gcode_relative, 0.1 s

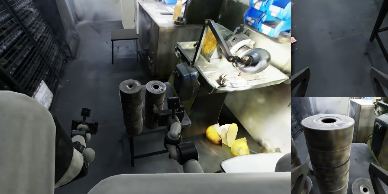R 508 -58 244, 98 17 -12, 17 -98 1, 88. L 577 361 -1, 75 10 -66, -2 -98 -18, 89. Base. Camera 64 58 723, 72 -5 -69, -3 -100 4

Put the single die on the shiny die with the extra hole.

T1 G91 G1 X-1.0 Y-0.8 Z-11.0 A-0.2 B1.0 C0.1 S89.9
